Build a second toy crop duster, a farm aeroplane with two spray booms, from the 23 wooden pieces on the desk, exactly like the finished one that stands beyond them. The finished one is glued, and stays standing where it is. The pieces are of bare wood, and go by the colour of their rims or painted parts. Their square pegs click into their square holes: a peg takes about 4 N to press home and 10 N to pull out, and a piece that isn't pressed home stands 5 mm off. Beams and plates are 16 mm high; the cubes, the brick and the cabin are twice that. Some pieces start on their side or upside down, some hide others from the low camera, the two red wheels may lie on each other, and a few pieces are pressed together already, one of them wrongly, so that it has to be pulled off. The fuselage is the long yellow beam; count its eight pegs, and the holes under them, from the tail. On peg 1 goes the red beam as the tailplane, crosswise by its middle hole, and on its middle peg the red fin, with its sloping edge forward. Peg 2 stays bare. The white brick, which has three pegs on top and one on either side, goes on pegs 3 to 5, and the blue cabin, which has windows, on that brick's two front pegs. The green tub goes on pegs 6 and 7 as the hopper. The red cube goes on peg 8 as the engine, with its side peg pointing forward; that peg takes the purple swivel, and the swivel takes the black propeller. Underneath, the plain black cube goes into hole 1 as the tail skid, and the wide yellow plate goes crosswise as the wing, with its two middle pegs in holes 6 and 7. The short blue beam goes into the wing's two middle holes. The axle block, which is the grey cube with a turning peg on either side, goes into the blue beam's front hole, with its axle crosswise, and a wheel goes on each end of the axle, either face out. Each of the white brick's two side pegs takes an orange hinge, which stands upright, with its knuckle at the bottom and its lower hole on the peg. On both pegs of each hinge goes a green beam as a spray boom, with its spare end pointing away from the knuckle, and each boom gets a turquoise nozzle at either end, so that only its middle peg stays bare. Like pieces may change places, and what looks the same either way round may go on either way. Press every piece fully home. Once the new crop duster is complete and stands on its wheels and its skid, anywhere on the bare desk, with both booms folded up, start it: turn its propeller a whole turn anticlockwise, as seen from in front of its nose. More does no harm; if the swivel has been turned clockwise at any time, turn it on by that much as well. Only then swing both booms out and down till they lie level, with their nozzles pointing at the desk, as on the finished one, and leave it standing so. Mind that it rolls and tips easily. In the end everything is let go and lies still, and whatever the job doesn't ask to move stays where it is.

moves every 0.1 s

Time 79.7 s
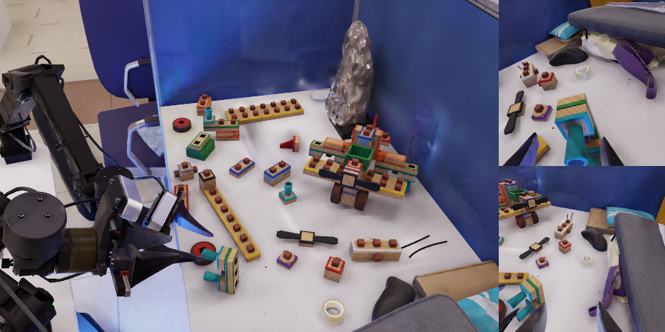C539 R472629362589533532537490408038 L480665393593519469465526410049

L499513500484498501500
L500505500489499500500
L500504500491499500505
L500505500492499500505
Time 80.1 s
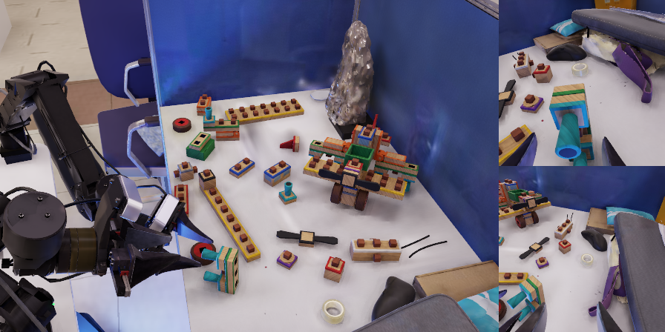C539 R472629362589533532537490408038 L480669393594516469467513407052

L500508501492499500500
L500507501493499500500
L500506501493499500500
L500506501493499500500
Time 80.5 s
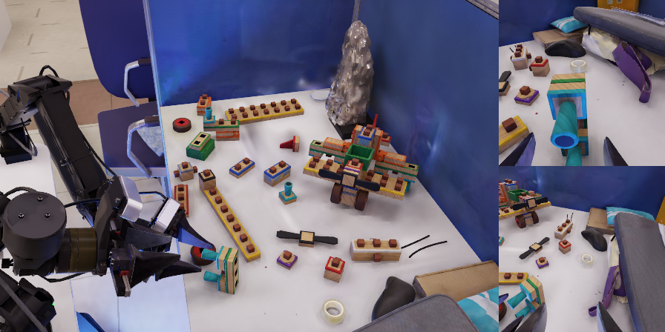C539 R472629362589533532537490408038 L479672393594515469468505405053

L500505501493499500500
L500501502496499500500
L500498501
L500498501
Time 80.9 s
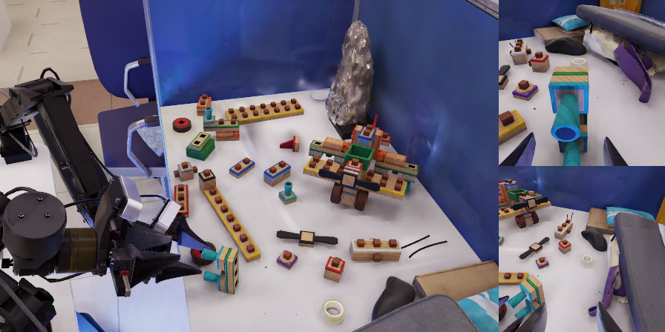C539 R472629362589533532537490408038 L479674393594515469469501405053

L500498501
L500498500
L500498501
hold
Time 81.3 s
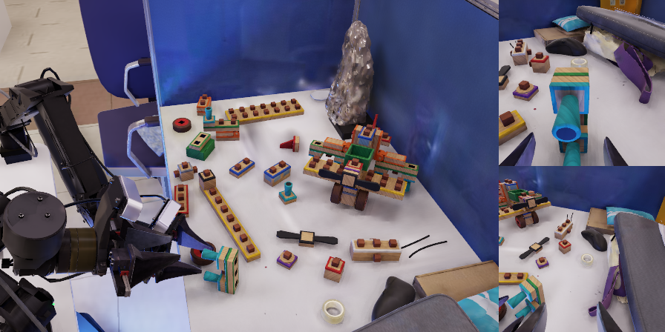C539 R472629362589533532537490408038 L479673393594514469469501405053

L510502497
L518503494499501499500
L519507494
L515510494
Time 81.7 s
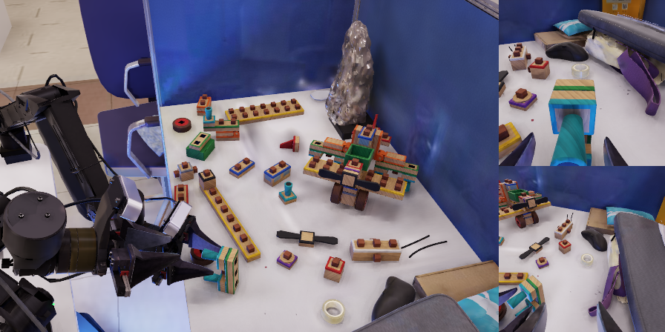C539 R472629362589533532537490408038 L485674392595512470470500405053

L512508493
L510506494
L508507496
L507507497
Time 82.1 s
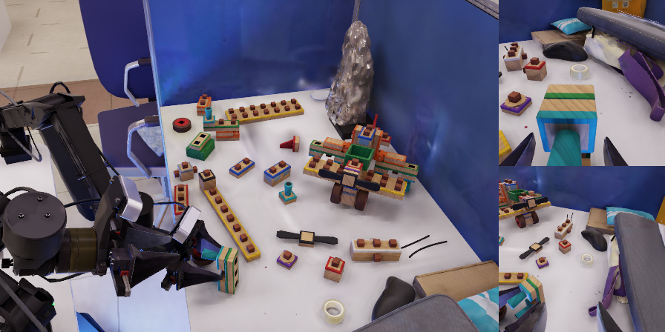C539 R472629362589533532537490408038 L489675390594512469469500405053

L507506496
L507505496
L507505496
L505505497
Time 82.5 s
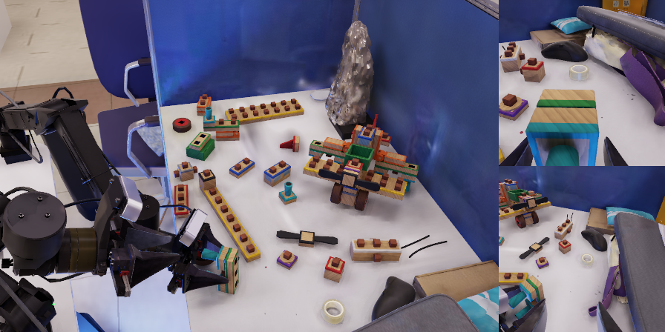C539 R472629362589533532537490408038 L492676389594512469469500405053

L502504498500501501492
L500503499500501501492
L500502499500501500495
L500502499
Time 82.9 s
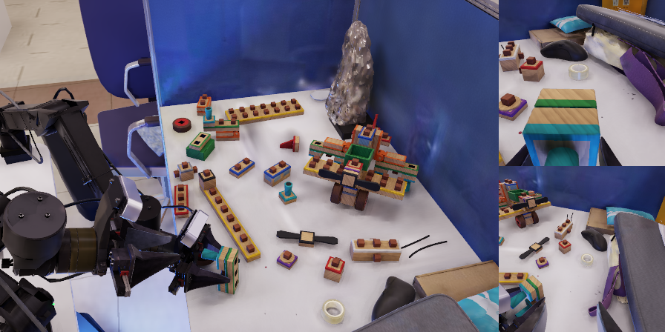C539 R472629362589533532537490408038 L492677389594513469469500405046

L500502499
hold
L500500499500500500460
L500499499500500500460
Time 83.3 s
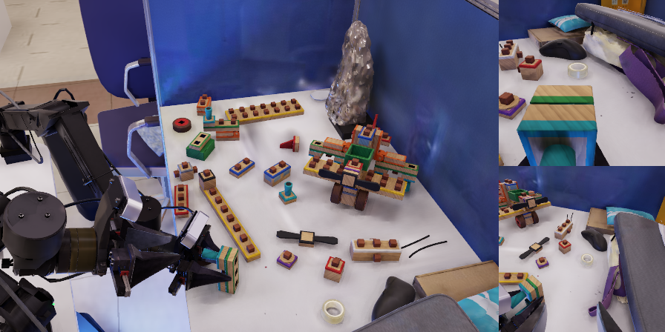C539 R472629362589533532537490408038 L492677389594513469468500405032

L500500500500500500468
L500500499501500500470
L500500500500500500470
L500500500500500500470
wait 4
L500485500
L499470501
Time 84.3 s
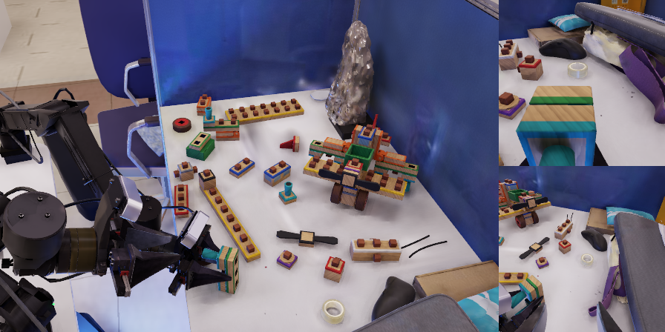C539 R472629362589533532537490408038 L492677389594513469468500405031

L493463514506499501490
L487460527510499501490
L485473535514498502490
L486486538515497502490
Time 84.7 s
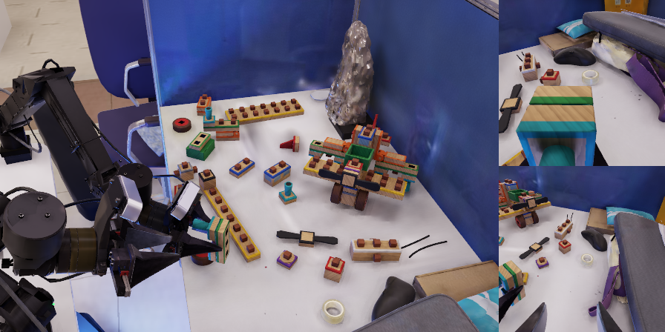C539 R472629362589533532537490408038 L487665398594520471469511406031

L486493536515497503490
L485493535515498503490
L485490536515499503490
L488491534514499502490
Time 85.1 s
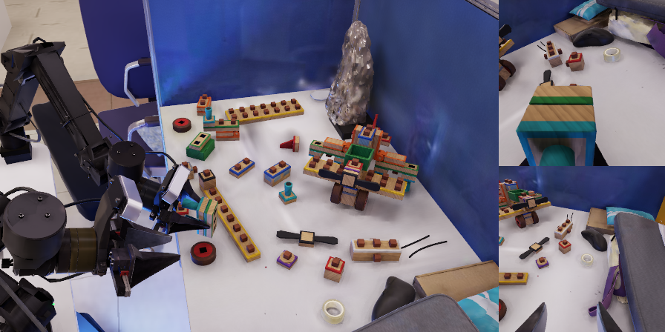C539 R472629362589533532537490408038 L481663411593529476469526409031

L488493535515499503490
L487494537517499504490
L489494532514499504490
L490495533515499505490
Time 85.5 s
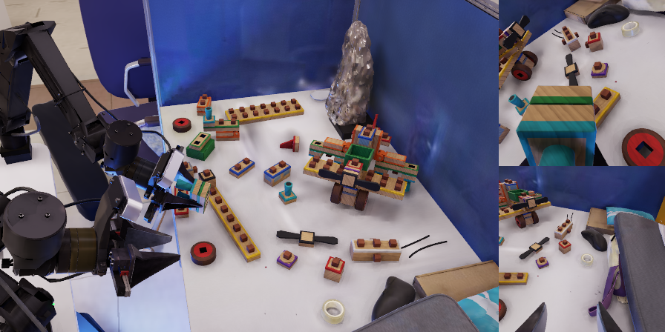C539 R472629362589533532537490408038 L477661423591537482467540415031

L488498536517499506490
L491498530514499505490
L492498531514500505490
L490499535516501507490
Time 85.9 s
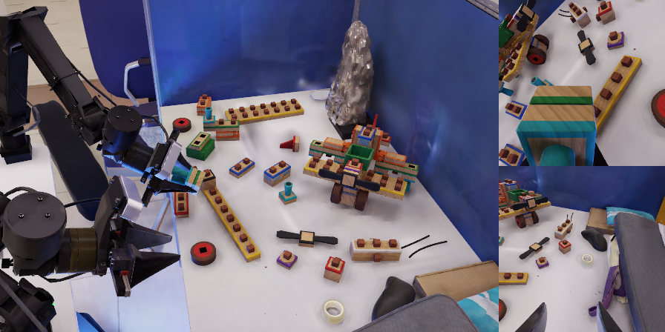C539 R472629362589533532537490408038 L474661434588546490464552423031

L492499529514501506490
L491499529514502507490
L489501533515503509490
L492500529513502507490
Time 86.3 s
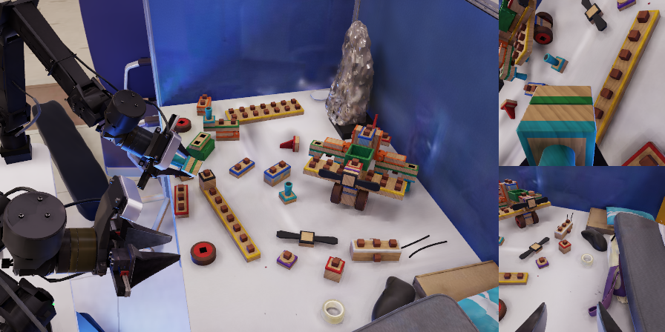C539 R472629362589533532537490408038 L471660446584555496457561433031

L492501530513502508490
L489502533515503510490
L491501528512503508490
L492501529512503509490
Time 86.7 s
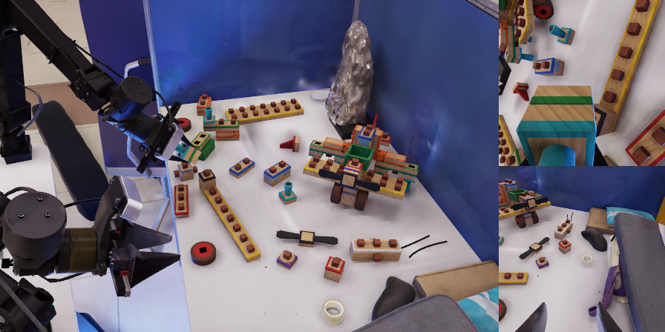C539 R472629362589533532537490408038 L469660456578563503449565444031

L490502532513505511490
L492500528511504509490
L493498529511504509490
L491499531512505511490
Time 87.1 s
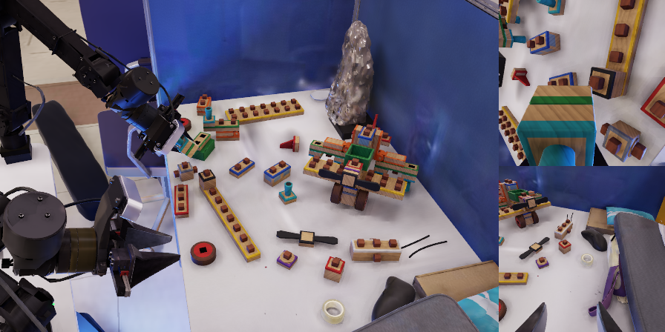C539 R472629362589533532537490408038 L466661466571570507440566454031

L492499528510504510490
L492500530509505510490
L491500533510507512490
L491499529509506511490
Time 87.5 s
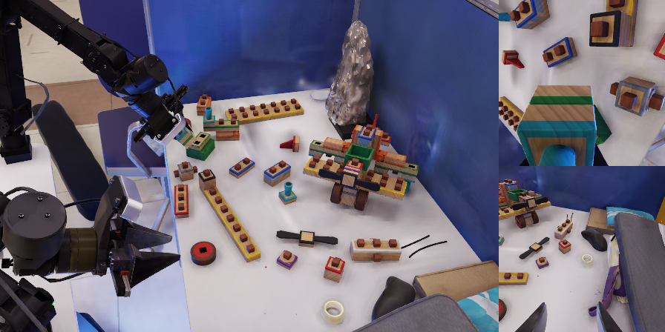C539 R472629362589533532537490408038 L464661479561578513428561467031

L491499530508506511490
L490500531508507513490
L492500529507506512490
L492501531507507513490
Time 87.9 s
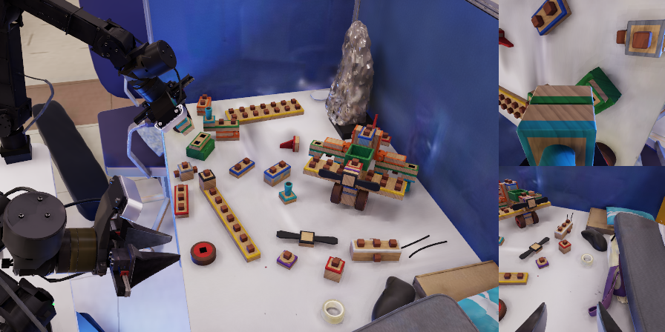C539 R472629362589533532537490408038 L462660491551584517419554476031

L491504532506508515490
L491504530506507514490
L492504532505508514490
L493505533504509515490
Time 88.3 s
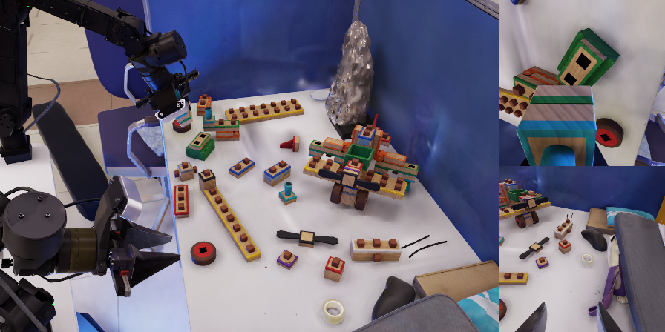C539 R472629362589533532537490408038 L461661502539590518410542487031

L494505530503508514490
L495505532503508514490
L497505533502509515490
L497506535501509515490
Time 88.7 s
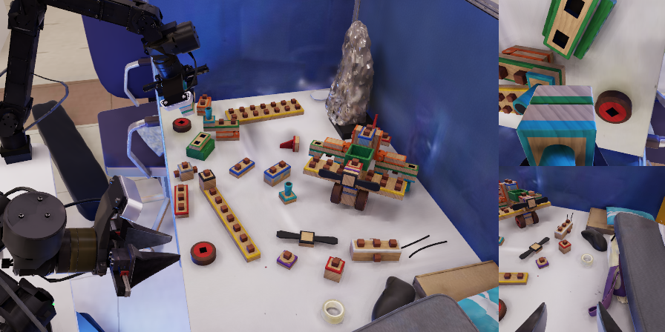C539 R472629362589533532537490408038 L462662516527595518404528495031

L498507536500509515490
L500507535499509515490
L501507531498509514490
L497506521498506511490
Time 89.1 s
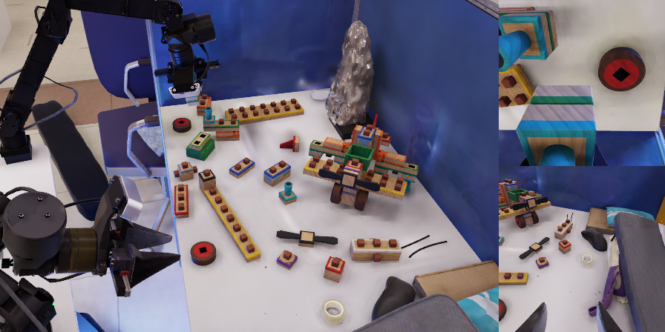C539 R472629362589533532537490408038 L465664530515597517401515503031

L497505516498505509490
L499504514498505508490
L499505515498505508490
L496505512498504508490
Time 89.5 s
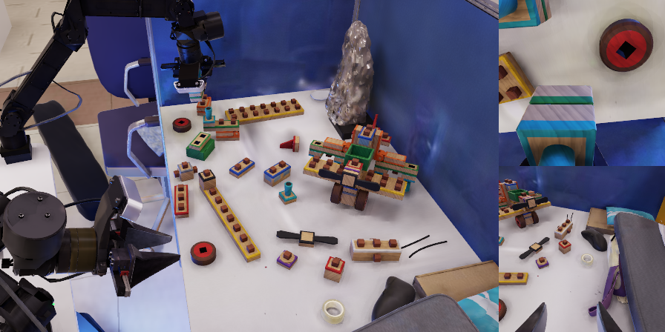C539 R472629362589533532537490408038 L467665536509598515401508508031

L495503509498503507490
L496502506498503506490
L495503505498502506490
L495503505498502505490
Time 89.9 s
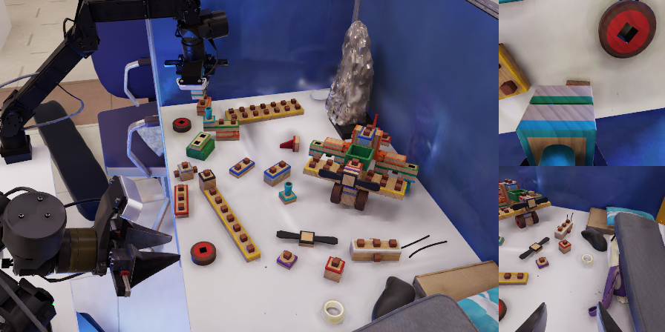C539 R472629362589533532537490408038 L468665540506599514401505510031

L495503505498502505490
L496502505498502505490
L494502502498502505490
L492502499498501504490
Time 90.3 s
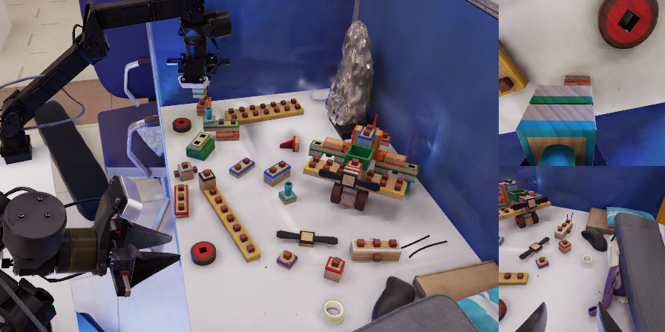C539 R472629362589533532537490408038 L468666542504599513401502511031

L493501497499501503490
L495500498
L496497499
L496497499
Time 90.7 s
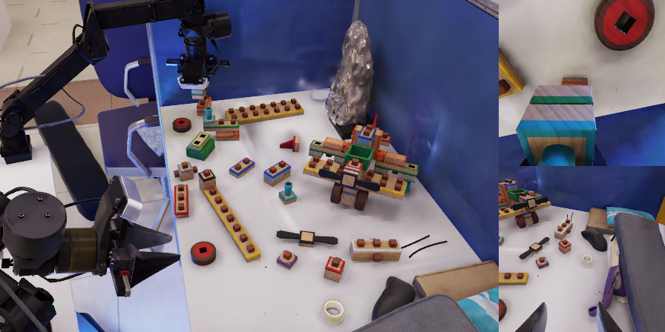C539 R472629362589533532537490408038 L468667542502599513401501512031

L495499498
L497499499
L499498499
hold
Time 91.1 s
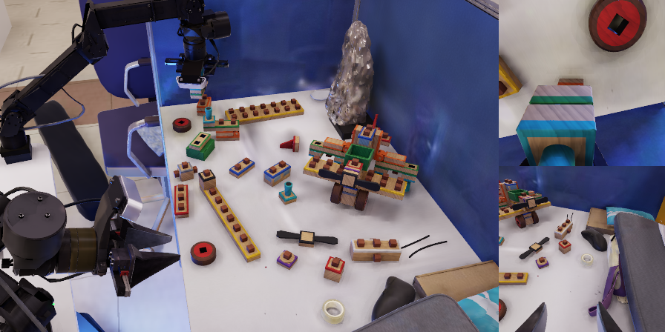C539 R472629362589533532537490408038 L467666542501599512401500512031

hold
hold
L501508503
L502514506
L503515508
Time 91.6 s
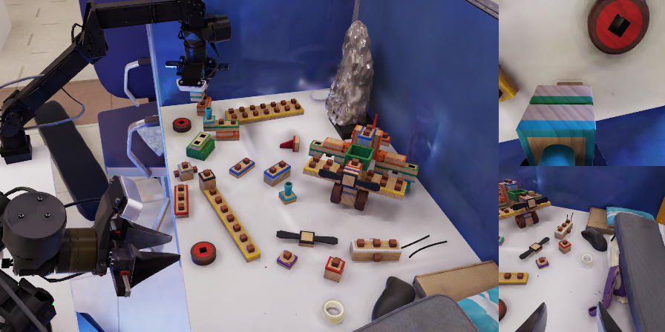C539 R472629362589533532537490408038 L467668542501599512401499513031

L504513508
L503513506
L502513504
L502513504
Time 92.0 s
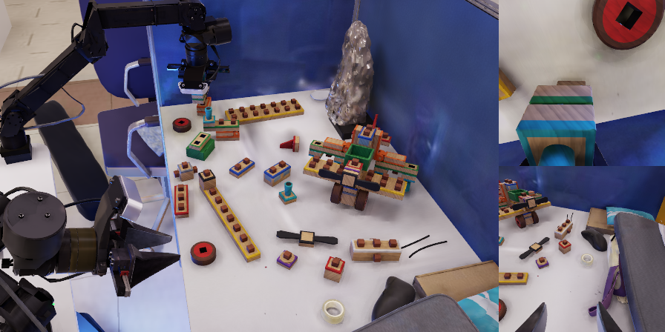C539 R472629362589533532537490408038 L468672544502599513401500512031

L502513505
L501510503
L501510502
L501511501
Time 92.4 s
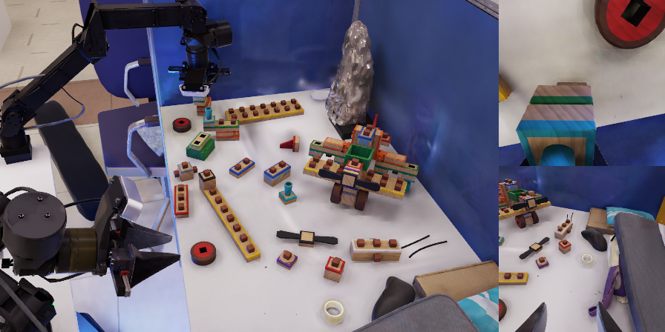C539 R472629362589533532537490408038 L468674545502599513401500512031

L500509501
L500506501
L501504501
L501502501
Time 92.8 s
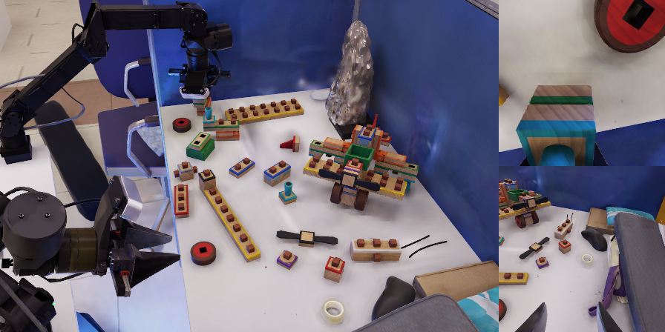C539 R472629362589533532537490408038 L468675545501599513401500512031

L501502501
L500502501
L500502501
L500502501
L500502500
hold
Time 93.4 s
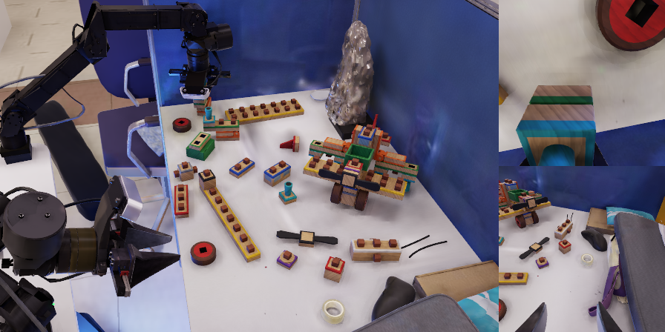C539 R472629362589533532537490408038 L468676545501599513401500512031

hold
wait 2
L499501499
L499503499
L500503499
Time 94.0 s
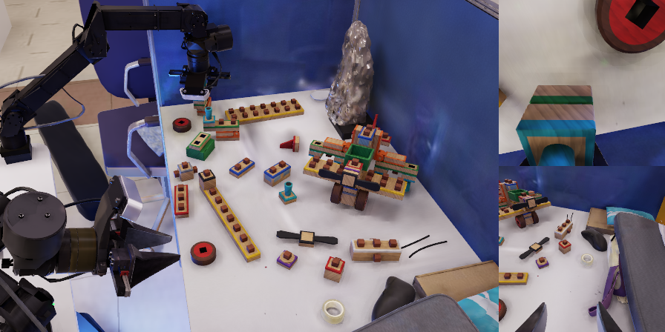C539 R472629362589533532537490408038 L468677545501599512401500512031

L501502500
hold
L500501500
L500501500
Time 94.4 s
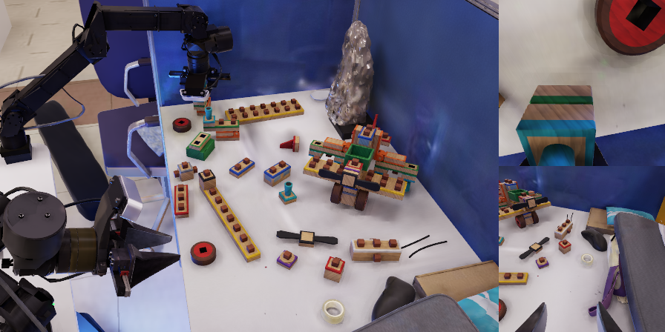C539 R472629362589533532537490408038 L468678545501599512401499512031

L501502500
L501501500
L501502500
L501502500
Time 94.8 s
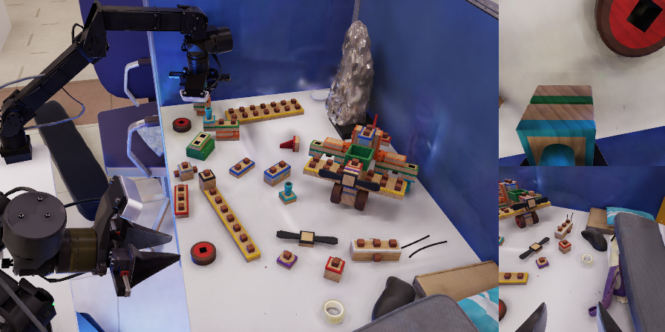C539 R472629362589533532537490408038 L468678545501599512401500512031

L501502500
hold
hold
hold
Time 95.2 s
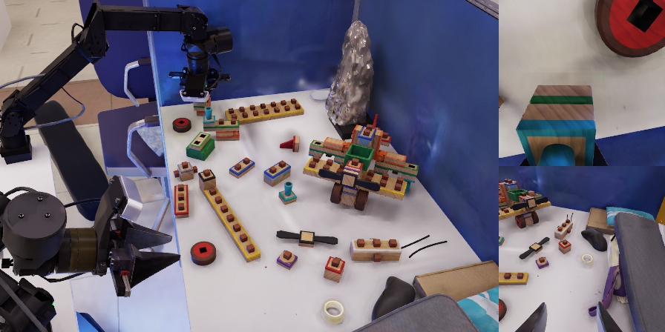C539 R472629362589533532537490408038 L468678545501599512401500512031

hold
hold
hold
L500505500499500500490
L499510499
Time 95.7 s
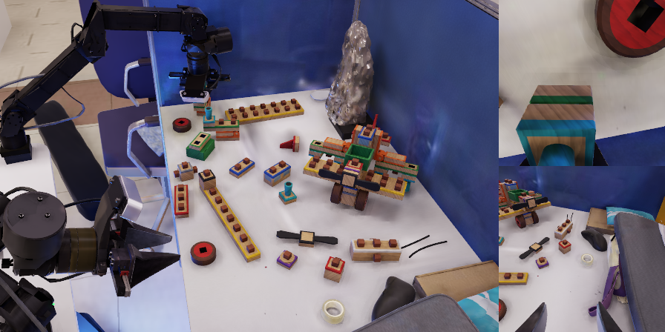C539 R472629362589533532537490408038 L468678545502599513401500512031

L498511498498500502490
L498513497497500503490
L497513497497500503490
L496514496497500503490
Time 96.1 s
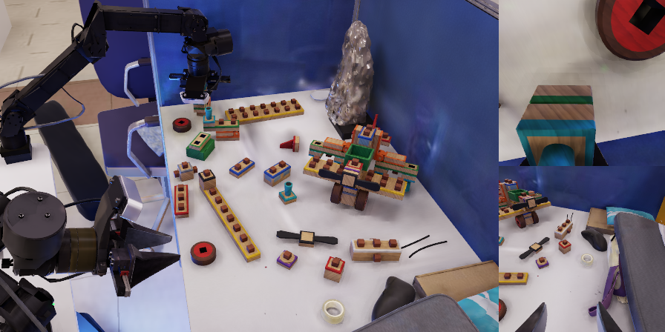C539 R472629362589533532537490408038 L468679545501599512401500512031

L496514496497500503490
L495515496497500504490
L496514496497500503490
L496513497497500503490
L498508498498500502490
L499504499499500501490
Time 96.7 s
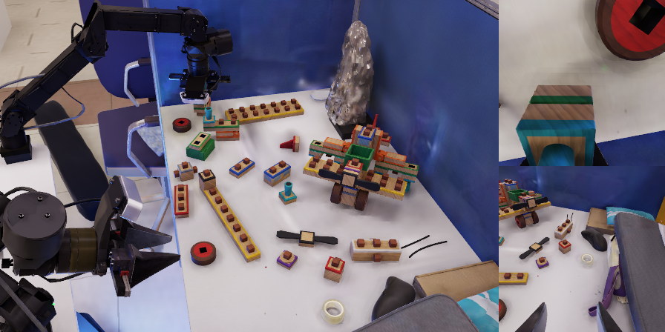C539 R472629362589533532537490408038 L468679545501599512401500512031

L500502500499500500490
L501500501500500499490
hold
hold
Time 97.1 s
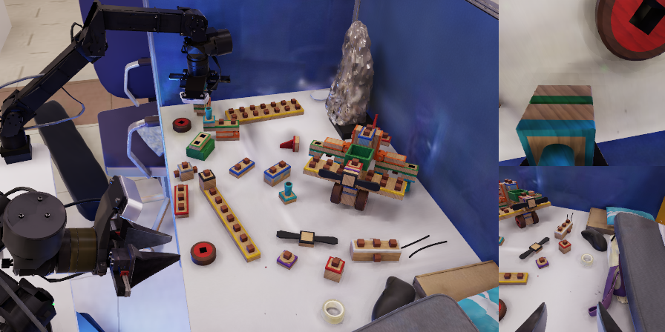C539 R472629362589533532537490408038 L468679545501599513401500512031

hold
hold
L501500500499500500515
L501500500499500500515
L500500500500500500513
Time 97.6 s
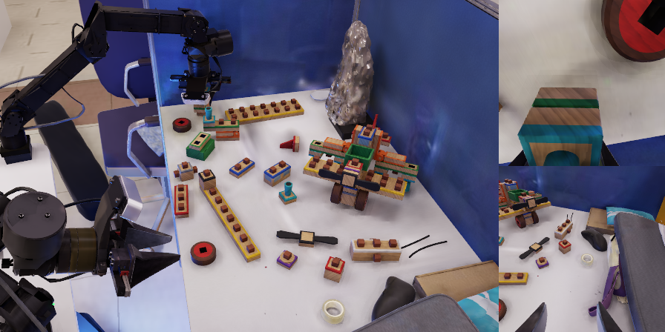C539 R472629362589533532537490408038 L469681545502599512401501512044

L498497500
L498496500
L498496499
L498497499
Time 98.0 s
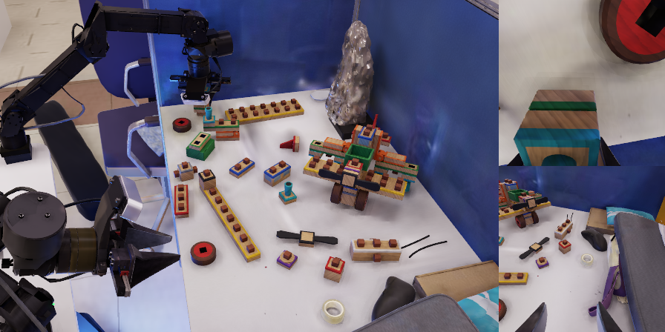C539 R472629362589533532537490408038 L468681545502599512401500512044

L499488499
L499480498
L498467496
L497460494
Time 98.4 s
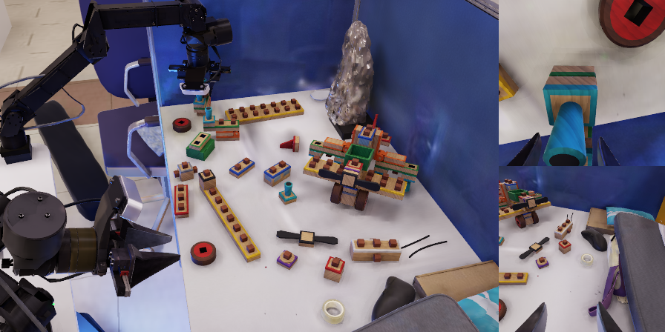C539 R472629362589533532537490408038 L469669544504599513401503513044

L496475495
L492497496498499504500
L495508499498499504500
L499506500
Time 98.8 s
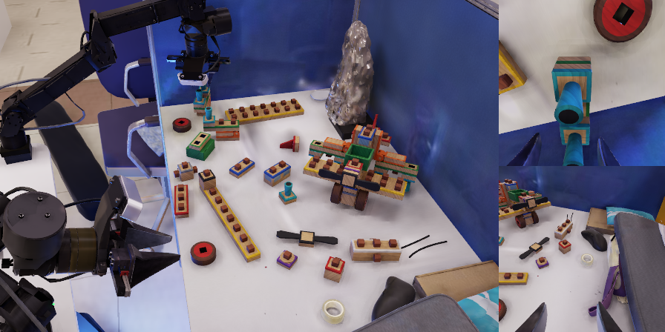C539 R472629362589533532537490408038 L468665543503599512401501514044

L499504501
L498505501
L499504501
L500502500
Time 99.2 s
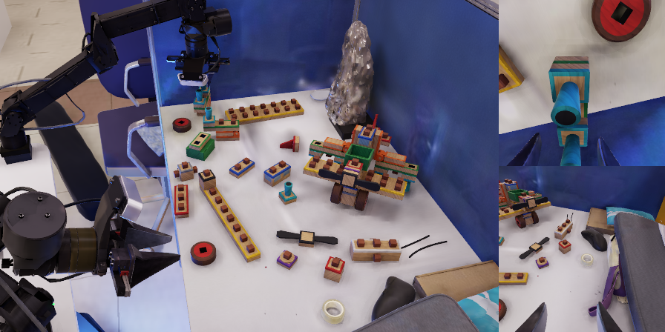C539 R472629362589533532537490408038 L468666544502599512401500513044

hold
hold
hold
hold
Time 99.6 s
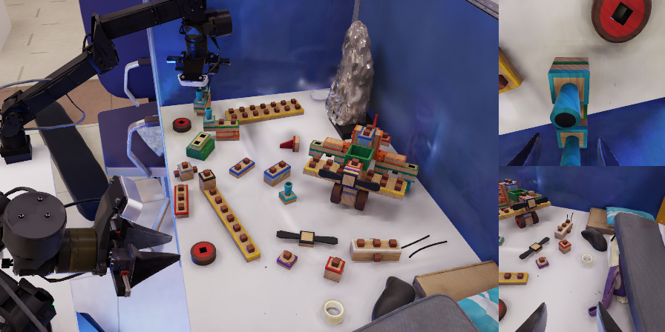C539 R472629362589533532537490408038 L468666544501599512401500513044

hold
hold
L496492489496494497500
L491483479493487494500
L498475475492483489500
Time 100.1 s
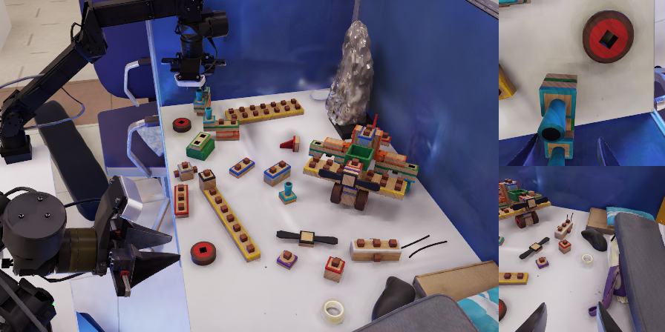C539 R472629362589533532537490408038 L465664539502600506400501503044

L504474476492482488500
L507485478491481490496
L509489480490481491500
L513489482490481490500
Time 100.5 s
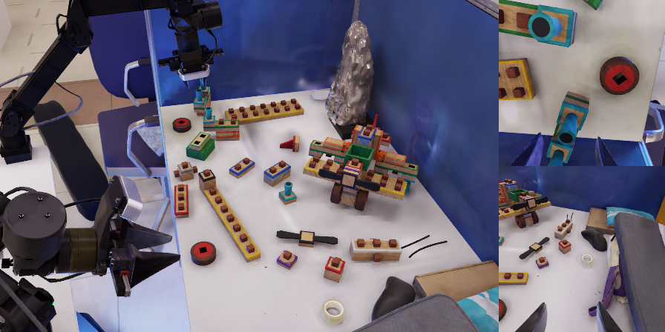C539 R472629362589533532537490408038 L467659531512599497403511480041

L515490483490481490500
L518491483490481490500
L520492483490481490500
L521493483490481490500
